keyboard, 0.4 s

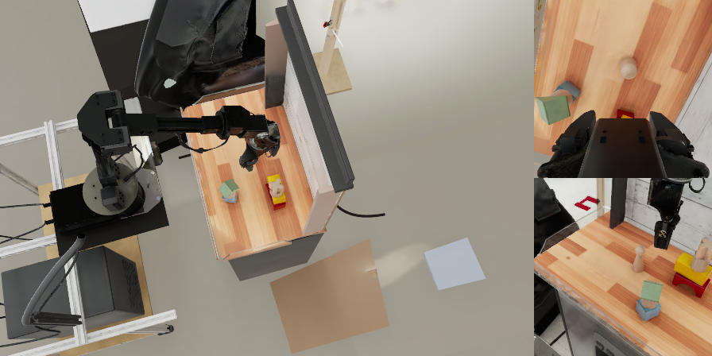R -17 982 361, -1 100 -1, 82 2 58, 55. Camera 1095, 0 95 31, 100 0 0

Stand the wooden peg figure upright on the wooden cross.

> a12 f13 w23 q2
